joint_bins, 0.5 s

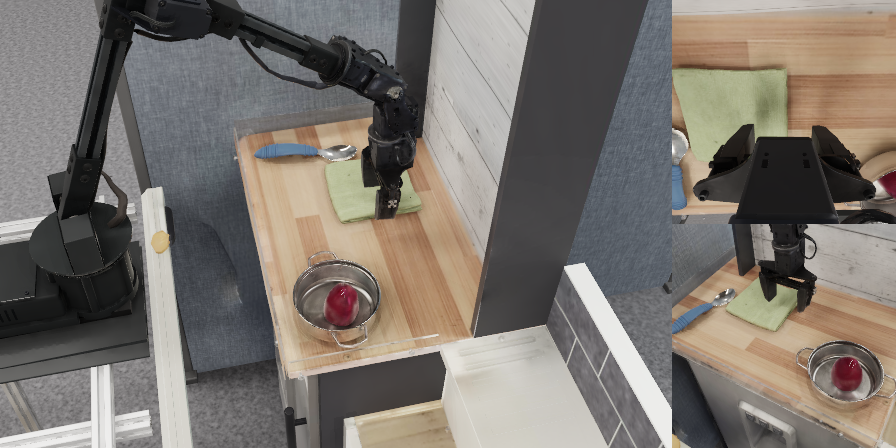R joints 10 23 12 2 55 9, 340 53 36, -4 -2 -100, -1 -100 2, 56. Camera 135 -618 702, 15 68 -72, 98 -22 0

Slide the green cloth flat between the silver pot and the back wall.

128 132 130 128 122 128 255
